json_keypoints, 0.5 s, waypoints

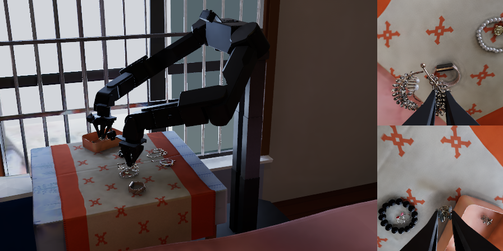R 661 -117 94, 16 9 -98, 70 -71 4, 18. L 614 249 112, 14 -4 -99, -66 -75 -6, 11. Base. Camera 912 1698 795, -32 -88 -34, -94 34 0
{"right": {"points": [642.3, -127.9, 211.5, 648.0, -103.0, 92.7, 674.6, -130.1, 94.4]}, "left": {"points": [597.1, 254.3, 230.5, 604.0, 237.5, 110.9, 624.6, 261.1, 112.9]}, "base": [0.0, 0.0, 0.000]}

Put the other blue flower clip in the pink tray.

{"right": {"points": [658.4, -188.0, 210.1, 667.0, -166.4, 91.2, 682.8, -196.3, 91.7]}, "left": {"points": [597.0, 254.5, 230.6, 606.4, 240.2, 111.2, 622.2, 258.3, 112.7]}}
